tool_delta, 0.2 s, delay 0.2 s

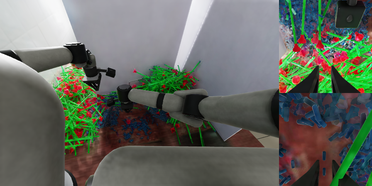R -70 576 413, -1 100 0, -11 0 99, 17. L -222 409 436, 0 100 -1, 12 -1 -99, 16. Base. Camera 594, 0 72 70, 100 0 0

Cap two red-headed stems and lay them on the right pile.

R499499507500500500499 L500500500500500500501 B500500500
